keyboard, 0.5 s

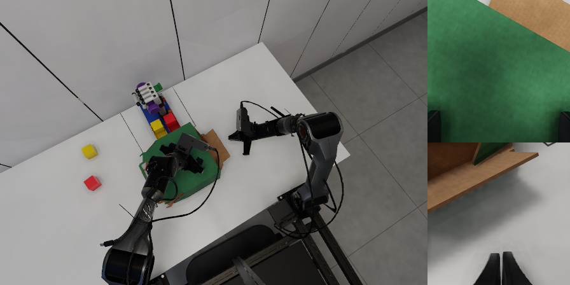R 72 1005 353, -77 64 3, 3 0 100, 0. L -89 900 248, 22 90 38, 87 0 -50, 77. Camera 1038, 0 95 31, 100 0 0

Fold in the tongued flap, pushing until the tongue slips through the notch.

R> a39 r4 s20 q3 j12
